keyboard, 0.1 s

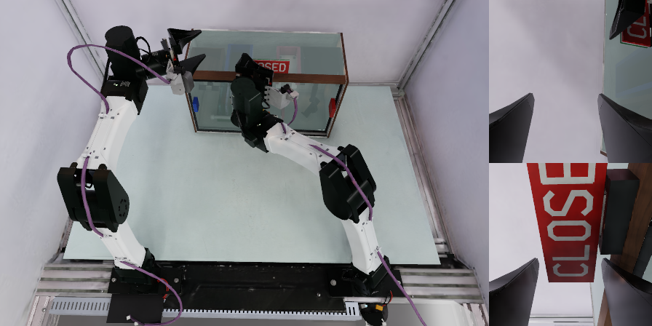R -6 635 693, 25 -1 97, -1 100 1, 59. L -124 538 660, 93 1 37, 8 97 -21, 61. Camera 955, -2 86 51, 100 2 0

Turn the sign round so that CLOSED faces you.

R> a3 r1 s12
